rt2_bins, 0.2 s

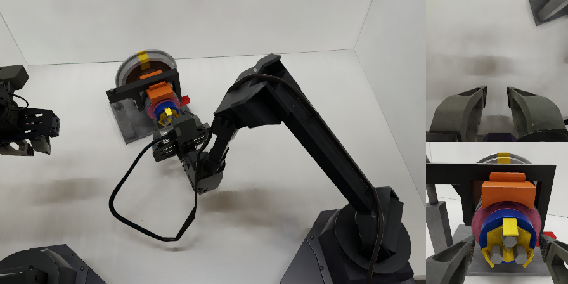R 379 41 111, 95 31 0, 31 -95 -1, 67. L 258 298 206, 16 1 -99, -2 -100 -1, 27. Camera -119 -3 715, 56 -8 -83, -15 -99 -1

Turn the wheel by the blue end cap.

0 131 129 128 128 128 128 0 128 128 128 128 128 128 150
